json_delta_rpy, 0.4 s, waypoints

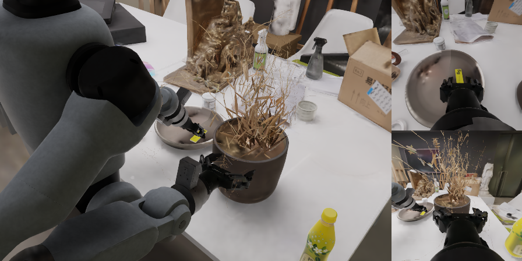R 311 -222 212, 96 14 -22, 15 -99 0, 102. L 499 126 17, 62 9 -78, 13 -99 -1, 53. Camera -234 -636 806, 55 59 -59, 73 -68 0

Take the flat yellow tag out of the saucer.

{"left": {"position": {"x": 2.4, "y": -0.1, "z": -4.4}, "rotation": {"roll": 0.1, "pitch": -0.1, "yaw": 0.0}, "grip": 0.51}}
